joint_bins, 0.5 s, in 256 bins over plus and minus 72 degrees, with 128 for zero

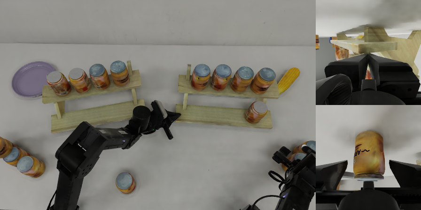R joints -45 56 27 -15 1 0, 198 -507 59, 48 -50 -72, 71 70 -1, 87. L joints -36 123 59 47 27 9, 388 -81 52, 42 -87 -26, 90 43 1, 0. Camera -10 -17 892, 47 2 -88, 2 -100 -1

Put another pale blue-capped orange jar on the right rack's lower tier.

128 129 128 127 127 128 127 128 128 128 128 129 128 0
